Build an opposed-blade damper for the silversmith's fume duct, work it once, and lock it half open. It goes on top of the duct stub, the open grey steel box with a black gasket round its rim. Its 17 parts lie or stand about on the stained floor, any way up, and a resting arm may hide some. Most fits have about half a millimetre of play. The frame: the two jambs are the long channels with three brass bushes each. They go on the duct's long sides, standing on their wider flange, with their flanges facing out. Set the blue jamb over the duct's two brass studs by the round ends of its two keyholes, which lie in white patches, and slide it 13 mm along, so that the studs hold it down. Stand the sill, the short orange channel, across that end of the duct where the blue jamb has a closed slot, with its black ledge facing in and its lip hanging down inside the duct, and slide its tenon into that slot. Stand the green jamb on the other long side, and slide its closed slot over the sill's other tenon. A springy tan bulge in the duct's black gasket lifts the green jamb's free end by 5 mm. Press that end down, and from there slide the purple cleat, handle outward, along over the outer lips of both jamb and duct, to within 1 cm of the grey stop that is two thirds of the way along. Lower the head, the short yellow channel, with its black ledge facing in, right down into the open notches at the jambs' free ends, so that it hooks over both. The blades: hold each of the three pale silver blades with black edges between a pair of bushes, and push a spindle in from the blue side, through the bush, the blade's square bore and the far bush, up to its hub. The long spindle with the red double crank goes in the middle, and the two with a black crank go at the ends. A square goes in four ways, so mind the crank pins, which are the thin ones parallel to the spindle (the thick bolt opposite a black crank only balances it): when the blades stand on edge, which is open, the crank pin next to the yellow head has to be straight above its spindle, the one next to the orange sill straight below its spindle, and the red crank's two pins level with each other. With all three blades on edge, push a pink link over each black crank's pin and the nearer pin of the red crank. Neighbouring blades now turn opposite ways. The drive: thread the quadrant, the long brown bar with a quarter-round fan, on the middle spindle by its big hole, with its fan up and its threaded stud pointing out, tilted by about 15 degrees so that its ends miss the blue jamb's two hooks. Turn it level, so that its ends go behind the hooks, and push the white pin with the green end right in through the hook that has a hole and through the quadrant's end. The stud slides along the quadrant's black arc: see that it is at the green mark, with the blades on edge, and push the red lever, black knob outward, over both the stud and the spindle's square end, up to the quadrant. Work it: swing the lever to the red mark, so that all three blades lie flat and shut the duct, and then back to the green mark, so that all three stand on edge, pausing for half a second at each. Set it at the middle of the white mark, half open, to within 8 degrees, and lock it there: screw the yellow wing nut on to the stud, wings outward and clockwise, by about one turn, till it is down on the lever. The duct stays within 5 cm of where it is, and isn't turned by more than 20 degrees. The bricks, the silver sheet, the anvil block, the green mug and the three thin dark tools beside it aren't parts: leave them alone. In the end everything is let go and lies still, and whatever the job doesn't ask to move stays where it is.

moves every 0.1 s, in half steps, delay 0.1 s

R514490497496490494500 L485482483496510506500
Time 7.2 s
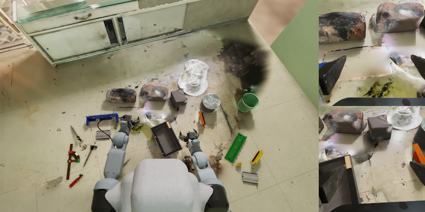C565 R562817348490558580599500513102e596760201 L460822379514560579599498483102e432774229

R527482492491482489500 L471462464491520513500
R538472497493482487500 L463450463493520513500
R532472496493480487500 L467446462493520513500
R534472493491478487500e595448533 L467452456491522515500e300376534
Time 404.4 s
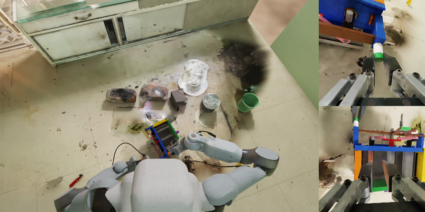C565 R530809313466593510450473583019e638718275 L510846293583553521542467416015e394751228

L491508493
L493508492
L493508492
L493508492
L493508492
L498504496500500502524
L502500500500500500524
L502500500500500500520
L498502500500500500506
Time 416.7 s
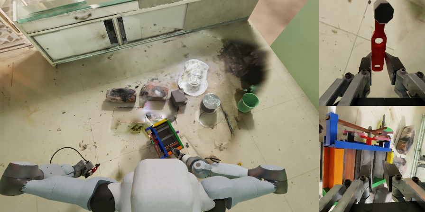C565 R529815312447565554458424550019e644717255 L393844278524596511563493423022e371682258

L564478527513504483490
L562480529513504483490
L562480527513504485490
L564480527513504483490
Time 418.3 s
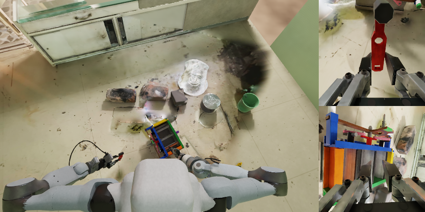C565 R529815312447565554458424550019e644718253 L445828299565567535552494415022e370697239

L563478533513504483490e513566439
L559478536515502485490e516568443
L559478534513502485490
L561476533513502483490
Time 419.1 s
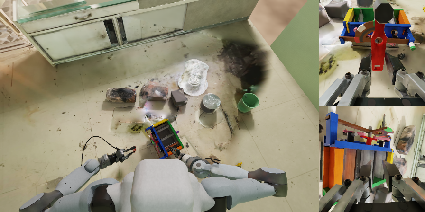C565 R529815312447565554458424550019e644718252 L470819311581543541547497412022e378723224

L561488531513502485490
L560496529513502485490
L550518524509502485490
L538538521507502489490
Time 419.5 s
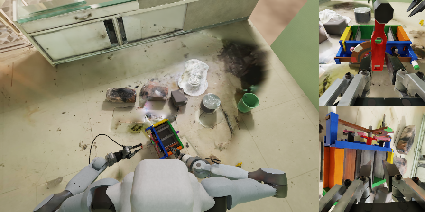C565 R529815312447565554458424550019e644718251 L482818316585529543545500411022e385736223

L519552513504502496490
L505552508
L496548504
L498544500e530532498
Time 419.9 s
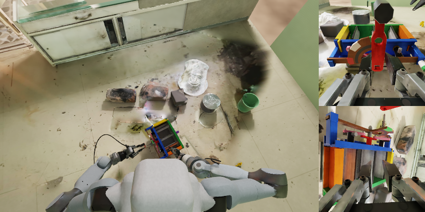C565 R529815312447565554458424550019e644719251 L485827318586527542544500410022e392747224

L500538500e528530496
L498532504
L496518504
Re499504488 L500516502
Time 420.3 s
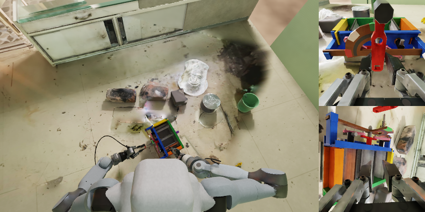C565 R529815312447565554458424550019e644719251 L485833318586527543544500410022e396751224

Re499504488 L502518500
L504516500
L504512502e518516495
L508510505e522518494
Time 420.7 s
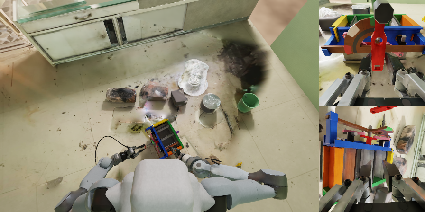C565 R529815312447565554458424550019e644719250 L486836318587527542544501410022e398753224

L504508506
L504508504
L506506506
L506504506
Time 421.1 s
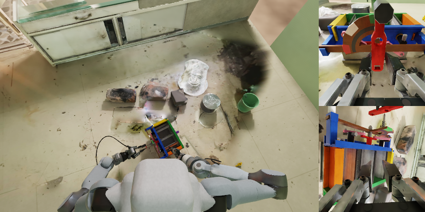C565 R529815312447565554458424550019e644719249 L487837319586527542544500410022e400755224

L502504502
hold
hold
hold
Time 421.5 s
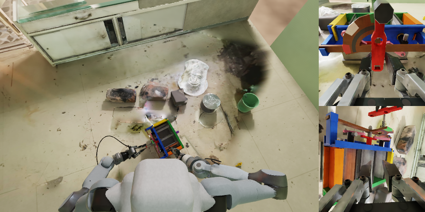C565 R529815312447565554458424550019e644719249 L487838319586527543544500410022e401756224

hold
L508500501502500500490
L512498503504500500490
L514498505
L513498507
L509500507
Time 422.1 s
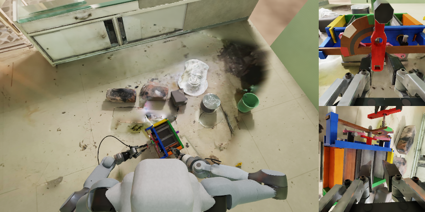C565 R529815312447565554458424550019e644719249 L490838319586527543544502410022e402757224

L511498507e514510495
L511500509e515510493
L508498505
L508498505
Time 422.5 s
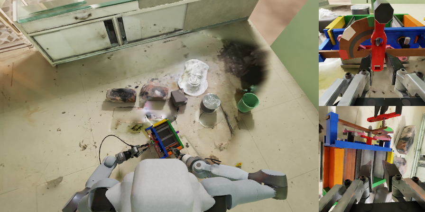C565 R529815312447565554458424550019e644719249 L492838320586526543544502410022e404759224

L511498507
L509498509
L509498507
L511500507
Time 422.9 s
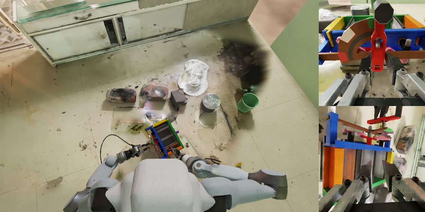C565 R529815312447565554458424550019e644719249 L494838321586526543544502410022e405760224

L510500505
L513498507
L513500507
L510498505e514508495
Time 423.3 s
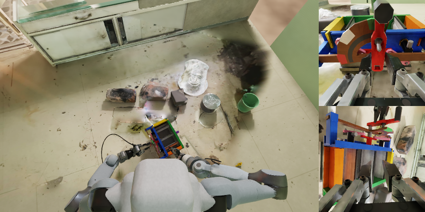C565 R529815312447565554458424550019e644719249 L496838323586526543544502410022e406761224

L510500505e514508495
L511498507
L508498505
L510498505
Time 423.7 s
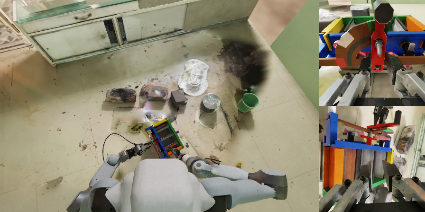C565 R529815312447565554458424550019e644719249 L498838324586526543544502410022e408762224

L513498507
L510496505
L506496504
L500500500
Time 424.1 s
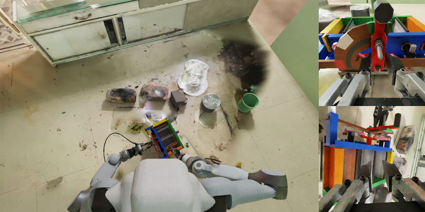C565 R529815312447565554458424550019e644719249 L499838324586527543544502410022e409762225

hold
hold
hold
hold
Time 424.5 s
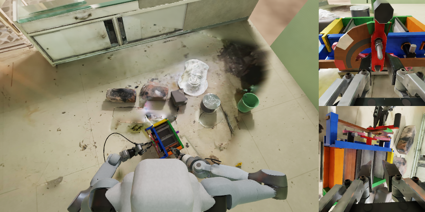C565 R529815312447565554458424550019e644719249 L499838324586526543544502410022e409762225

L500500500500500500514
L500500500500500500512
L500500500500500500510
hold
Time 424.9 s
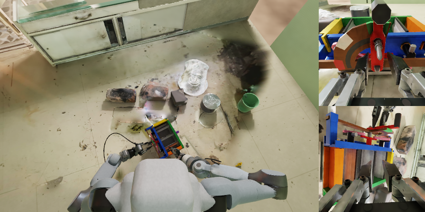C565 R529815312447565554458424550019e644719249 L499838324586526543544502410033e409762225

hold
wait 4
L494498498
L488496495
L473492486
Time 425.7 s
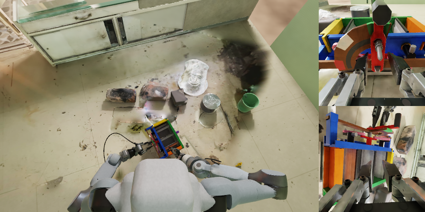C565 R529815312447565554458424550019e644719249 L498837324586526543544502410033e408761224

L464490479
L454488475
L452486472
L458464477
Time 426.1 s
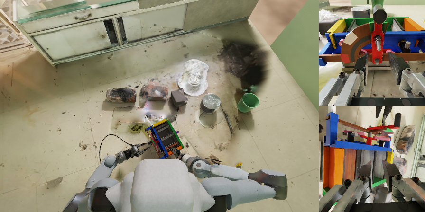C565 R529815312447565554458424550019e644719249 L490835320586526543544502410033e403757221

L470442480
L489410491
L500394496502502498500
L512404499509502485500e488478479
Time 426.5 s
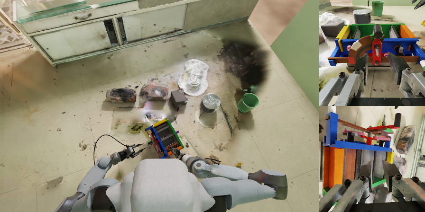C565 R529815312447565554458424550019e644719249 L486820318586526543544501410033e397750217

L514428501514502475500e519512484
L512478499514500471500
L504512504514498473500
L502534500507498483500
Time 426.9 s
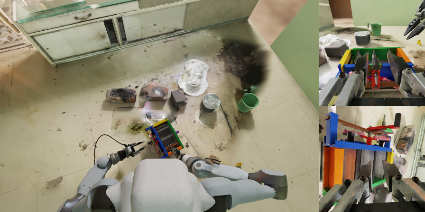C565 R529815312447565554458424550019e644719249 L488810319590503544544503410033e400752216

L498538500
L496520500e535524491
L500516500e541526487
L498516500
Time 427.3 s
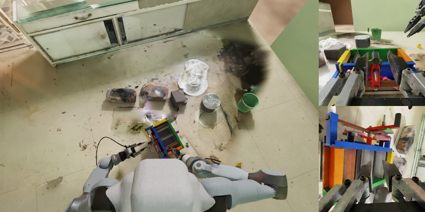C565 R529815312447565554458424550019e644719249 L489815319589500545545502411033e406758216

L496516498
L498512500
L500514498e532520496
L502512498e537522491
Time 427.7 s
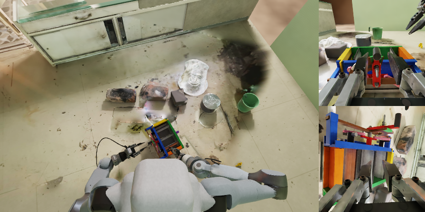C565 R529815312447565554458424550019e644719249 L489818318590501544544503410033e410760216

L498512500
L496516500
L500512498
L500506498e514508499
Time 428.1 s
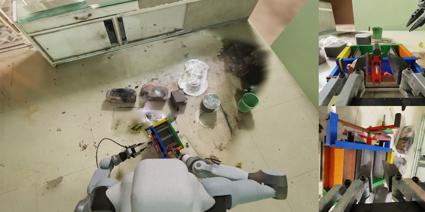C565 R529815312447565554458424550019e644719249 L488820319589501545545502411033e414763215

L502502496e514506497
hold
L500502496
L500502496
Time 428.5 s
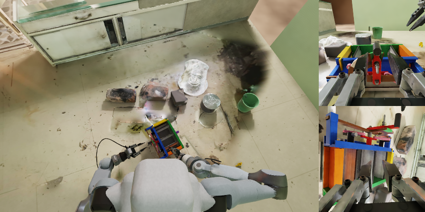C565 R529815312447565554458424550019e644719249 L488820319589501545545502411033e416763215

hold
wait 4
L512502505502502498493
L523502510502502498493
L527502514500500498494
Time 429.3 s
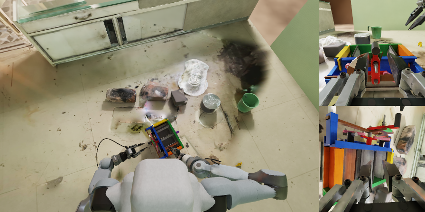C565 R529815312447565554458424550019e644719249 L490820319590500544544503410028e417764215

L521502512e532516498
L511500507e534514493
L507496510
L509500509
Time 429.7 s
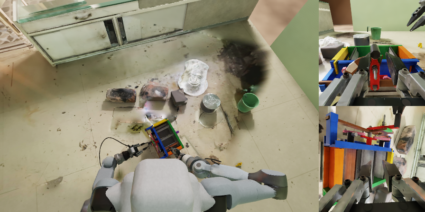C565 R529815312447565554458424550019e644719249 L493821320590500544544502410026e421767215

L515498509
L515496511
L513498509e530512498
L508498505e528510496
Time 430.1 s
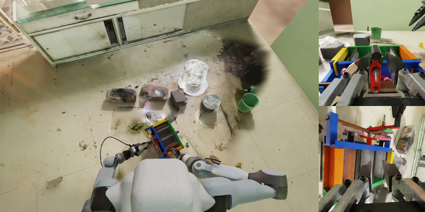C565 R529815312447565554458424550019e644719249 L496821321590501543543502410026e423768216

L502496506
hold
hold
L500500502502500500474
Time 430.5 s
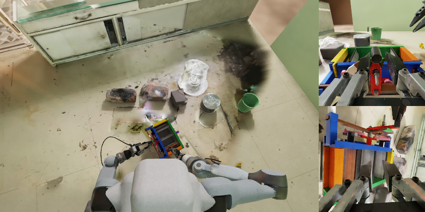C565 R529815312447565554458424550019e644719249 L496820322590500544544502410026e426769215

L500500502500500500474
L500500500500500500484
L502500500500500500484
L500500500500500500484
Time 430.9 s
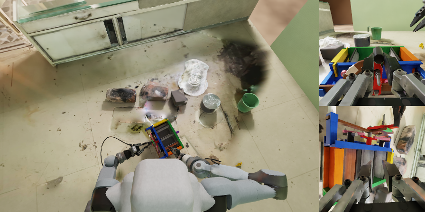C565 R529815312447565554458424550019e644719249 L496820322590500544544502410016e426769216

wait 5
L498500506494500496490
L495500510488500495490
L493502513487500493490
L493502513487500493490
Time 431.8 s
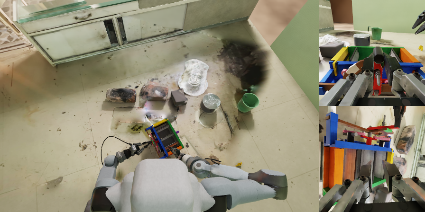C565 R529815312447565554458424550019e644719249 L495820324590500544544495411016e425769217

L493502511488500495490
L493502511488502495490
L493502511487502493490e501504512
L493504513485500493490e501504514
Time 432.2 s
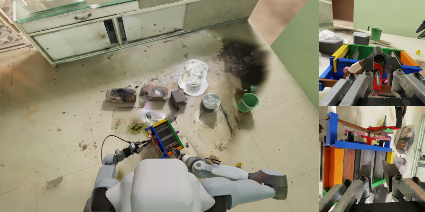C565 R529815312447565554458424550019e644719249 L494821326590500544543485411016e425769219

L493504515485498493490
L495504510488500495490
L493504511488500495490
L493504513487500493490
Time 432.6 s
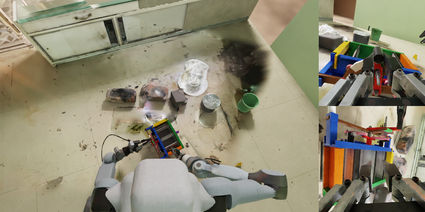C565 R529815312447565554458424550019e644719249 L493821329590500545543474414016e425770221

L493506513485500493490
L493506513485500493490e482498521
L493506511488500495490e479496520
L495506510488502495490
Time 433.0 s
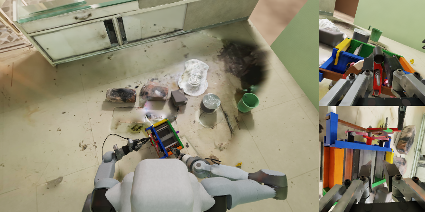C565 R529815312447565554458424550019e644719249 L492822331589500545542463417016e423770224

L493508511487500493490
L493508511485500493490
L493508513485500493490
L495508510488500495490
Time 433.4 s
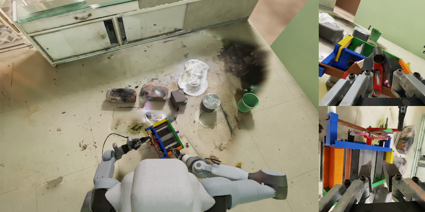C565 R529815312447565554458424550019e644719249 L490823333590500545539453421016e422770227

L495508510487500493490e487498519
L493510511485500493490e486498521
L495510510485502493490
L493510511485500493490
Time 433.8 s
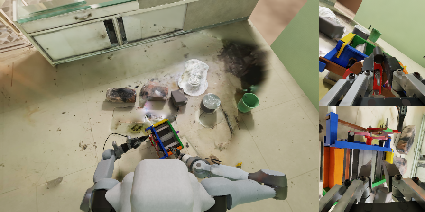C565 R529815312447565554458424550019e644719249 L489824336590499544537444426016e421770230

L495508508488500495490
L495510508488500495490
L495510510487500493490
L495512510485500493490
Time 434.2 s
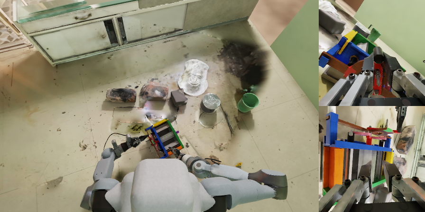C565 R529815312447565554458424550019e644719249 L488826337590499544534436431016e421770233

L495512510485500493490e490496521
L495510508487500493490e487496519
L494512506488500495490
L495512508485500493490
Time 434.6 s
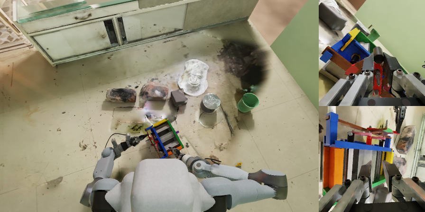C565 R529815312447565554458424550019e644719249 L487828339589499545530428438016e420771237

L495514508485500493490
L495514508485500493490
L496512506488500495490
L496512506488500495490
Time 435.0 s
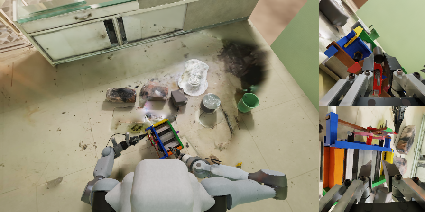C565 R529815312447565554458424550019e644719249 L486830341590499545527421445016e420771240

L496514506485500493490e494498521
L496516506485500493490e492496523
L496516506485500493490
L496514504488500495490
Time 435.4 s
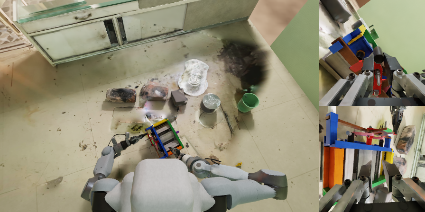C565 R529815312447565554458424550019e644719249 L486832342589499545522414454016e420771243

L496514504488500495490
L496514504485500493490
L496516506485500493490
L496516504485500493490
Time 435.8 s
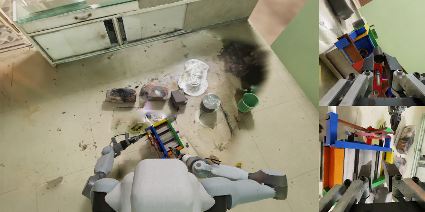C565 R529815312447565554458424550019e644719249 L485834344589499545518409462016e421771246

L496514504487500493490
L498516504487500493490
L498516504485500493490e498496520
L498518504483498493490e496496520
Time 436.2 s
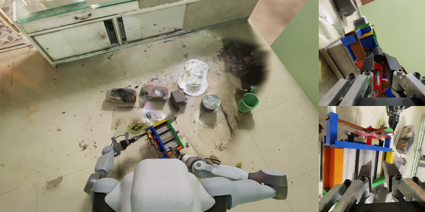C565 R529815312447565554458424550019e644719249 L485837345589499545513405471016e422771250

L496518502486500495490
L498514502488500495490
L498514502488500495490
L498516502485500493490
